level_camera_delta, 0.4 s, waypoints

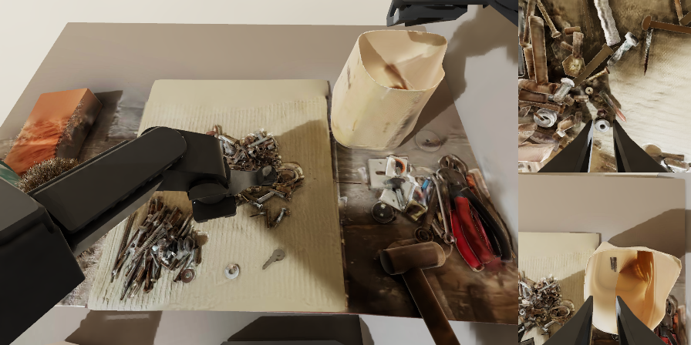R 194 242 344, -1 90 44, 100 0 3, 22. L -70 494 163, 1 100 0, 21 0 -98, 20. Camera 507, 1 91 42, 100 -1 0

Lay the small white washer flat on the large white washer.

R500500500500500500501 L499502499500499500493
